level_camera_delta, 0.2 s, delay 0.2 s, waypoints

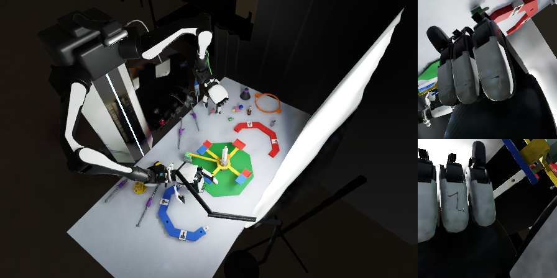R -17 948 355, 68 70 22, -72 69 0, 95, tips 35 127 69, 35 6 77, 23 74 8, 39 72 -5, 53 72 -17. L 19 989 838, -39 81 -44, 79 6 -61, 56, tips 28 -113 74, 30 -32 77, 20 -74 9, 32 -73 -5, 47 -73 -20. Camera 1024, 0 84 54, 100 0 0

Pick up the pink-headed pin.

R500500500500500500500 L501507515500500500507t500501500i500499500
